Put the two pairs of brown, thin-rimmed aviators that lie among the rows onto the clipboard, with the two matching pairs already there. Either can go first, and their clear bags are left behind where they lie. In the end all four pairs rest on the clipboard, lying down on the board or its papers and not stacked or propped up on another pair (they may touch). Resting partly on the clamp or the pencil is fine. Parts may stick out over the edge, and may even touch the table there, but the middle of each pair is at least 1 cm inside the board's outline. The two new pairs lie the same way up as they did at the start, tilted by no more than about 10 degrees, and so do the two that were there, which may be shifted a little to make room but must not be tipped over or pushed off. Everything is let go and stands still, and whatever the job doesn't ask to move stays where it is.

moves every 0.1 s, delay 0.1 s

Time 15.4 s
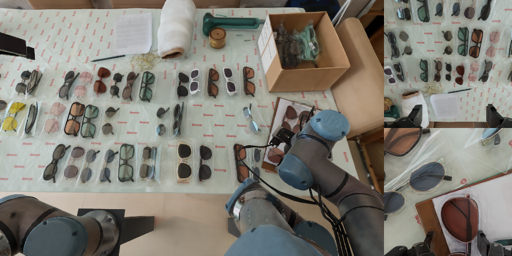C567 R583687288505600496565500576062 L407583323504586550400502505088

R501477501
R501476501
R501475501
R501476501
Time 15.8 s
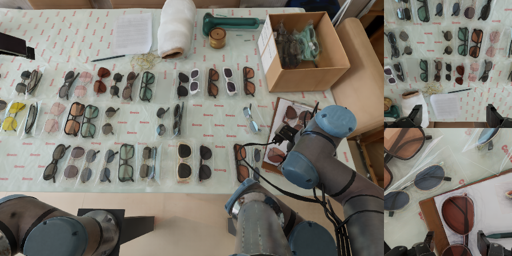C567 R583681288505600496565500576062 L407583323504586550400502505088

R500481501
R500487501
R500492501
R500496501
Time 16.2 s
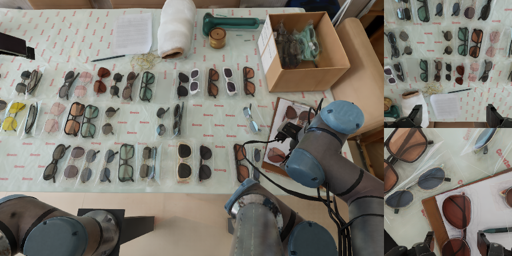C567 R583677288505600496565500576062 L407583323504586550400502505088

R500498501
hold
hold
hold
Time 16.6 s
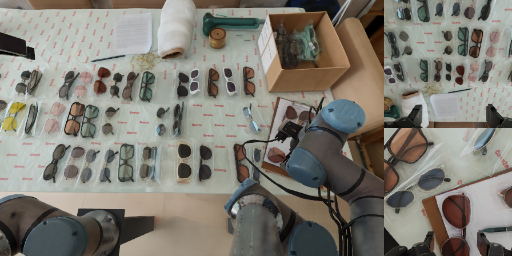C567 R583676289505600496565500576062 L407583323504586550400502505088

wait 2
R501499502
R502495507500498500500
R504489515500494500500
R505482526500490499500
R506475538500486499500
R506468551500482499500
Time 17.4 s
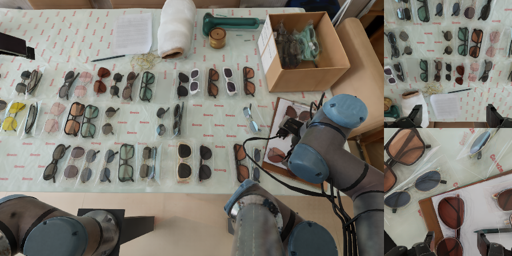C567 R584674292506600496562499578062 L407583323504586550400502505088

R504462564500478498500
R500458577500474498500
R494455590500471498500
R486454603500468498500
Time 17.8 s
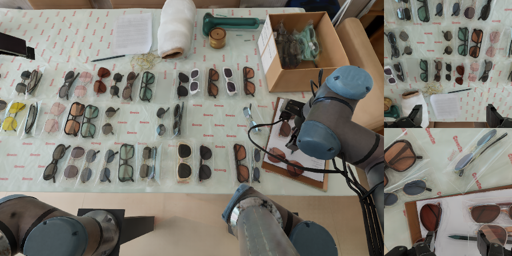C567 R586664309508600498545498589062 L407583323504586550400502505088

R475455614500465497500
R462457624500462497500
R466469597500470498500
R454472602500469498500
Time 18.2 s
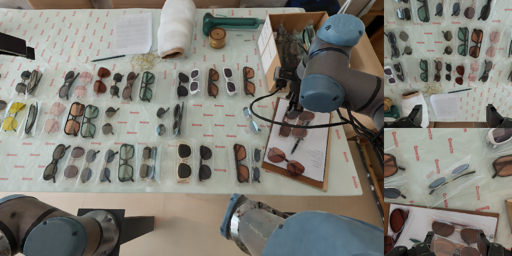C567 R580653336510599501518497598062 L407583323504586550400502505088

R439476606500467498500
R448483584500474498500
R431485594501470498500
R412489599501466497500
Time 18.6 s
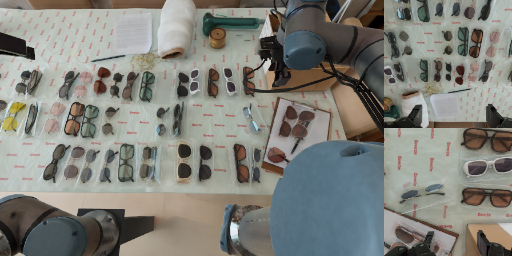C567 R568647359511599504493497600062 L407583323504586550400502505088

R426493579501473498500
R405496585501469497500
R386502585501466497500
R405503567500472498500
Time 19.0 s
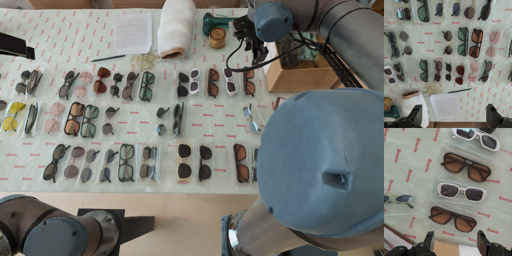C567 R548645381512599508468496595062 L407583323504586550400502505088

R383508567501469497500
R364514562501466497500
R388513547501473498500
R369518543501469497500
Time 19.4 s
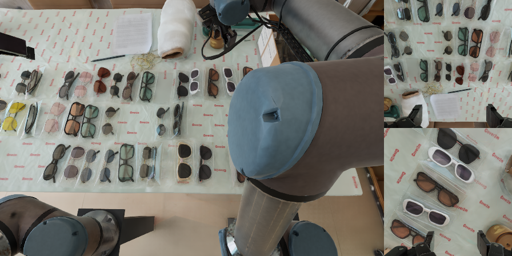C567 R524647396512599512447496585062 L407583323504586550400502505088

R402515528500477498500
R381521524501473498500
R362527517501470497500
R386524511501476498500
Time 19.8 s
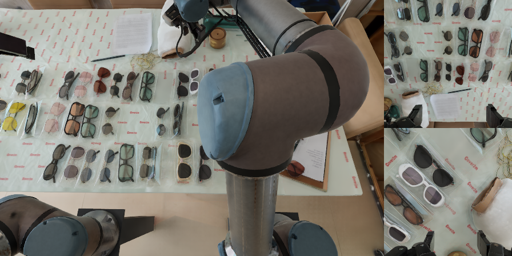C567 R492651406510598515428497569062 L407583323504586550400502505088

R369529503501473498500
R360534492501471497500
R388528491501477498500
R378533481501475498500
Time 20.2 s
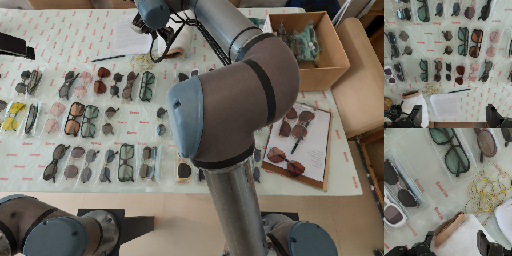C567 R464657408508598518415497553062 L407583323504586550400502505088

R376536472501474498500
R402529475501479498500
R398532468501478498500
R399533462501478498500
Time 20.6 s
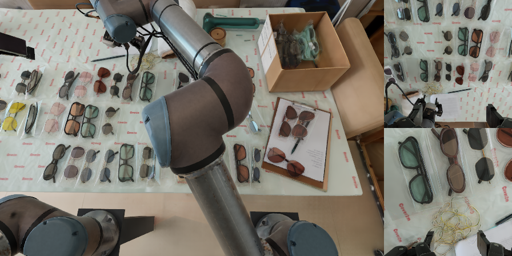C567 R436664403506598521406498535062 L407583323504586550400502505088

R399535456502478498500
R403535453502479498500
R416532455501481498500
R432527461501485498500
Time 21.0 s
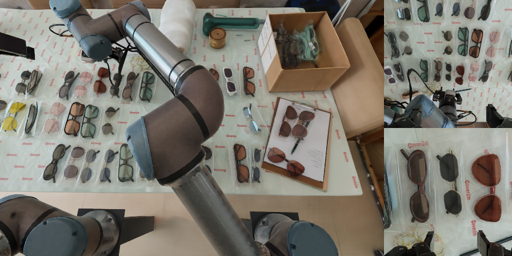C567 R409673393503597523401499516062 L407583323504586550400502505088

R452520470500489499500
R470514480500493499500
R483509488500496499500
R492506494
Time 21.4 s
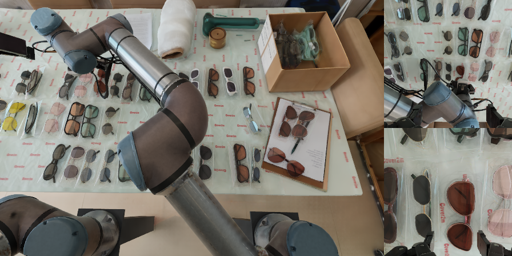C567 R398677386502597524400500507062 L407583323504586550400502505088

R497504497
R499503499
R500503499
R500502499
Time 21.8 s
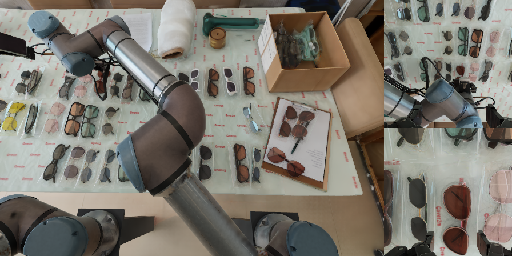C567 R397677386502597524400500506062 L407583323504586550400502505088

hold
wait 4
R499505498
R498510495502501500500
R497513494
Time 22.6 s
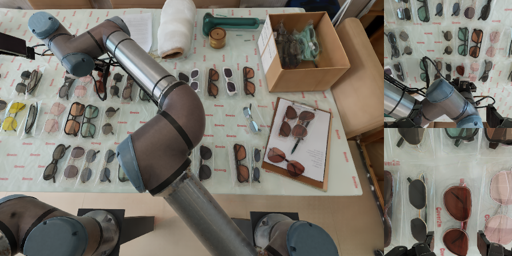C567 R397679385502597524400501506062 L407583323504586550400502505088

R497516496503501500500
R498514499503501501500
R498514501503501501500
R499516503
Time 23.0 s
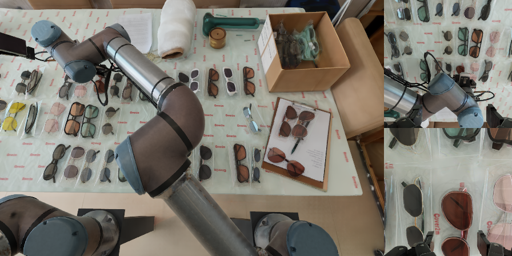C567 R397684384503597526400501507062 L407583323504586550400502505088

R499517505
R500513504
R500516505
R501518505
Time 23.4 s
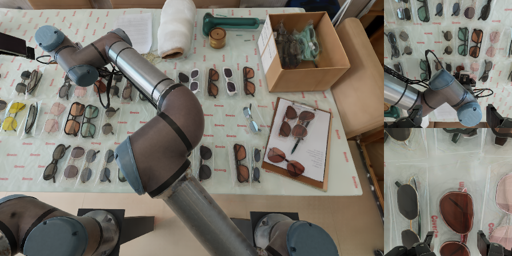C567 R396687385502596527400500507062 L407583323504586550400502505088

R501516505
R501514505
R501510504
R501508503
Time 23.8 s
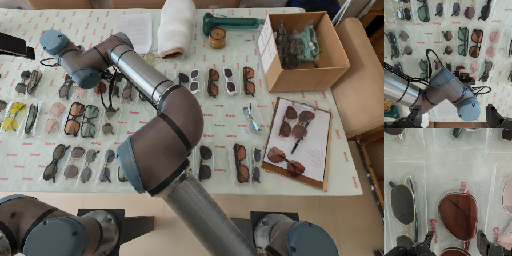C567 R396691386502596527400500507062 L407583323504586550400502505088

R500505503
R500503502
R500502502500500500460
R500501501500500500460
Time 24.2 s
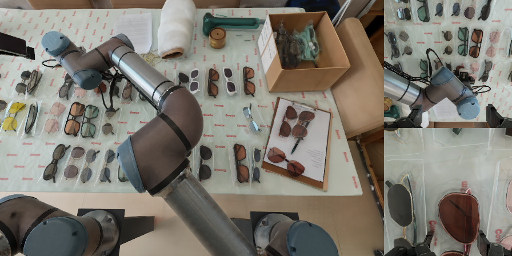C567 R396692386502596527400500507062 L407583323504586550400502505088

R501500501500500500460
hold
R501501500500500500460
R501501500500500500460
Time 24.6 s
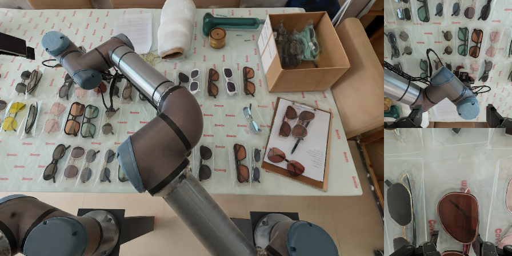C567 R396692386502596527400500507049 L407583323504586550400502505088

R501500500500500500460
hold
hold
hold
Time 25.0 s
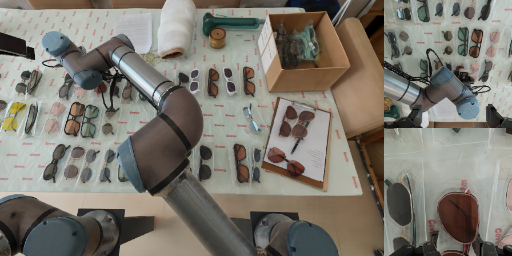C567 R396692386502596527400500507049 L407583323504586550400502505088

hold
R501494500
R501488500
R501486500
R500481500
R498475500
R498475501
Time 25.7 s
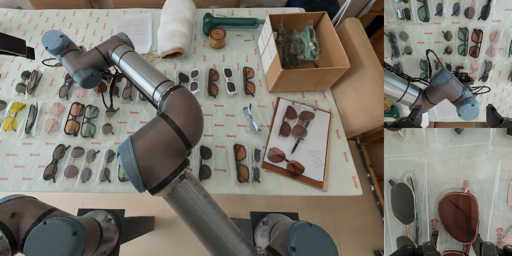C567 R397690386503596527400501507049 L407583323504586550400502505088

R498474500
R498473500
R498473500
R498472500
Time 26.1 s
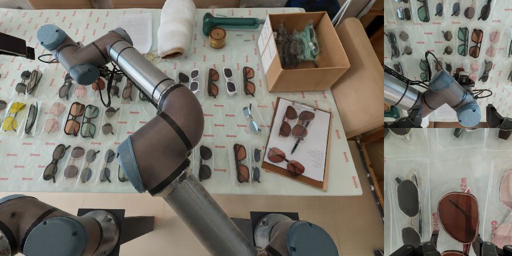C567 R397685386503596527400501507049 L407583323504586550400502505088

R498471500
R499471500
R499477500
R499482500
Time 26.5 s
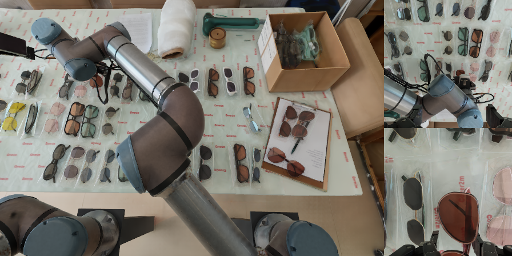C567 R397680386503596527400501507049 L407583323504586550400502505088

R498487500
R498490500
R498492500
R498493500
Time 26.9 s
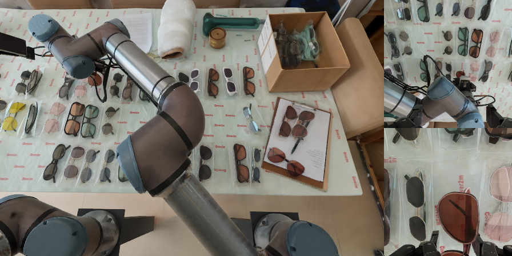C567 R397678386502596527400501507049 L407583323504586550400502505088

R499495500
R499495500
R499497500
hold
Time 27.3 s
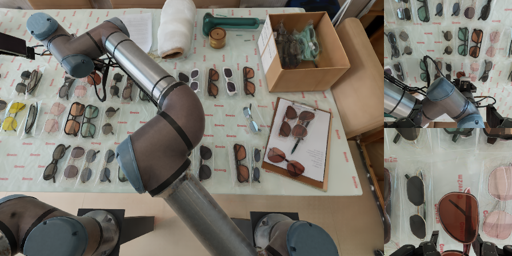C567 R396677387502596527400500507049 L407583323504586550400502505088

hold
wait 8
R504500502
R513496509
R528490519499501499490
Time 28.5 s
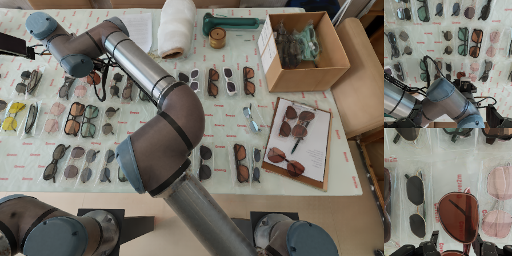C567 R397677387502596527400500507049 L407583323504586550400502505088

R548480533
R570470544499502499490
R593463553498502499490
R616456559498503500490
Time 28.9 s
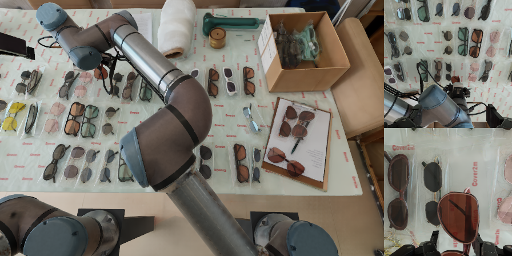C567 R409672395503596526400501509049 L407583323504586550400502505088

R595464546
R612461545498502500490
R630458541498502500490
R607465531
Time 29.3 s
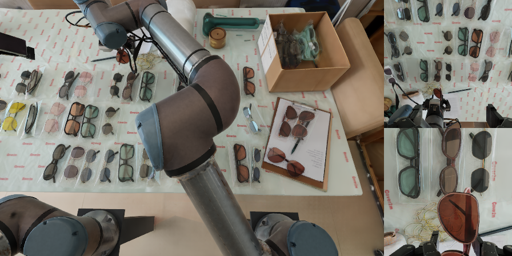C567 R432664405504597524401502510049 L407583323504586550400502505088

R630461528498502500490
R597471518
R623466514498502500490
R648463505498503500490
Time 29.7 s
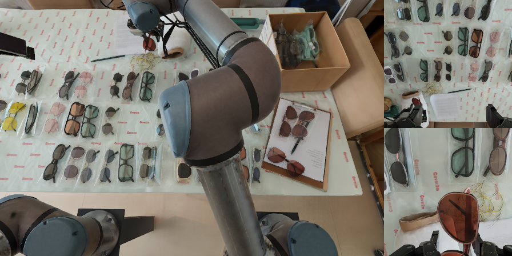C567 R461656412505597523401502512049 L407583323504586550400502505088

R623469501498503500490
R645467490498503500490
R607476488
R628475475499502501490
